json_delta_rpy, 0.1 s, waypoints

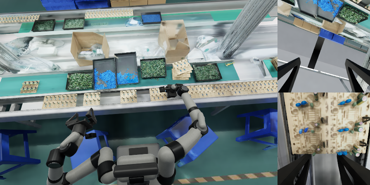R 522 -288 -19, 0 25 -97, 100 -1 -1, 51. L 279 256 376, 92 1 -39, -14 94 -32, 89. Camera 38 -25 1090, 43 -2 -90, -7 -100 -2

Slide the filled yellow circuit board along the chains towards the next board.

{"right": {"position": {"x": -0.9, "y": 11.9, "z": 2.6}, "rotation": {"roll": 0.3, "pitch": -0.2, "yaw": 0.3}, "grip": 0.58}}
